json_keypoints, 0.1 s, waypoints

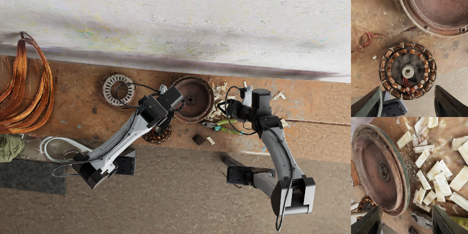R 284 -155 86, 20 64 -74, -20 -71 -67, 56. L 221 106 172, -3 1 -100, -33 -94 0, 58. Camera 189 32 1110, 4 1 -100, 8 -100 -1
{"right": {"points": [259.7, -232.0, 175.2, 291.9, -128.1, 111.7, 276.3, -182.3, 60.7]}, "left": {"points": [224.8, 104.8, 292.1, 208.5, 68.9, 172.2, 234.5, 142.4, 172.0]}}

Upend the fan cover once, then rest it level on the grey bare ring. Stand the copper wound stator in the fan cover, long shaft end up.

{"right": {"points": [260.4, -227.1, 170.5, 289.9, -120.3, 111.2, 274.8, -171.5, 58.7]}, "left": {"points": [223.5, 107.0, 287.4, 203.9, 73.3, 167.5, 229.8, 145.6, 167.6]}}
